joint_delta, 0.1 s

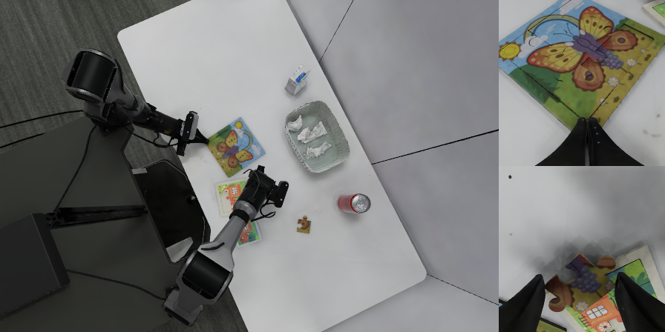R joints 34 118 -78 1 58 75, 307 -95 36, -5 0 -100, -66 -75 4, 56. L joints -36 105 -11 0 -46 1, 226 119 16, 55 -47 -69, -64 -77 0, 0. Camera 275 -124 1032, 5 10 -99, 91 -40 1

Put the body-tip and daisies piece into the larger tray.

R603533435515487550497 L501491494503529499500
